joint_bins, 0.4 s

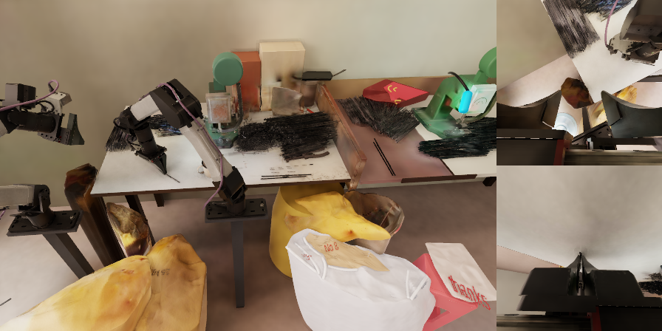R joints 51 127 91 -61 0 2, 219 -37 12, -7 -9 -99, 75 -66 1, 3. L joints -9 45 44 -41 14 13, 226 241 187, 67 -36 -65, -47 -88 0, 87. Camera -640 -297 818, 73 -6 -68, -8 -100 0

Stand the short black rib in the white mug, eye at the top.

141 59 91 137 132 147 0 128 128 128 128 128 128 254
